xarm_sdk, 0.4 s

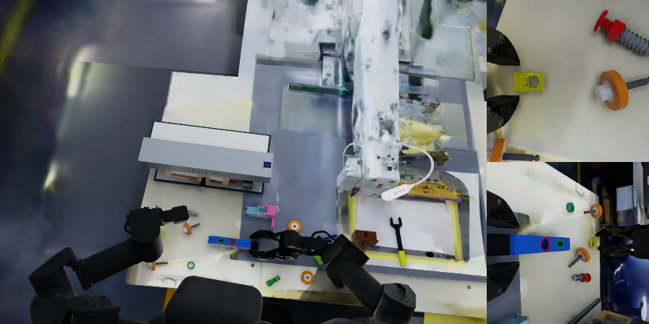R 318 -66 36, 3 89 -46, 100 -3 0, 42. L 318 286 28, -3 12 -99, -94 -35 -1, 38. Camera 62 -41 1441, 37 2 -93, 9 -100 1
right.set_servo_cartesian([317.6, -65.7, 36.4, 179.9, -62.6, 88.3])
right.set_gripper_position(338)
left.set_servo_cartesian([318.4, 286.4, 28.3, -179.5, 6.9, -69.4])
left.set_gripper_position(305)

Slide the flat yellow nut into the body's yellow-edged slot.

right.set_servo_cartesian([318.1, -57.0, 29.1, 180.2, -62.1, 88.0])
right.set_gripper_position(339)
left.set_servo_cartesian([317.0, 286.8, 20.2, -179.6, 6.8, -69.3])
left.set_gripper_position(308)
